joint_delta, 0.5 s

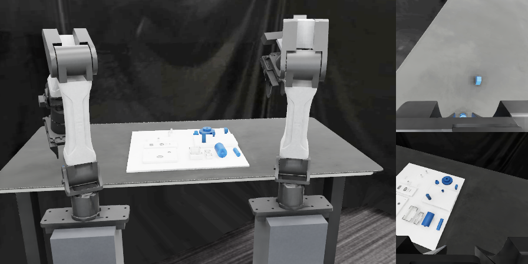R joints -18 72 71 -46 -25 -28, 316 -295 226, 71 21 -67, 32 -95 4, 49. L joints 21 82 41 -10 -1 -2, 308 369 52, 59 25 -77, 38 -92 0, 29. Camera -843 66 496, 94 -9 -32, -10 -100 0

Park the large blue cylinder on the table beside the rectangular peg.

R371614586307332169500 L345392506397392378526
